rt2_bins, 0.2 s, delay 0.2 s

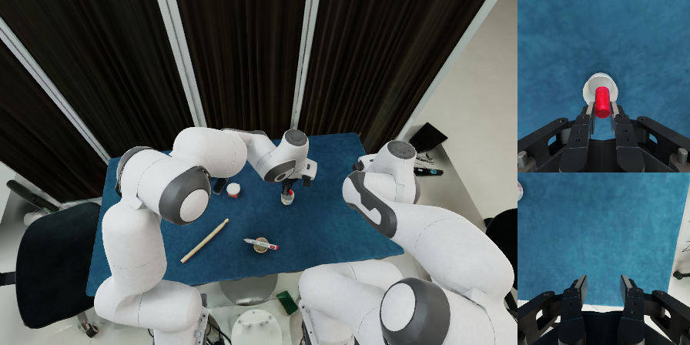R 285 -400 193, 0 0 -100, 15 -99 0, 39. L 407 -159 103, -1 1 -100, -95 33 1, 18. Camera -112 -14 1137, 50 -3 -86, -8 -100 0

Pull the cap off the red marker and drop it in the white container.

0 128 128 128 128 128 128 136 128 128 122 128 128 128 255
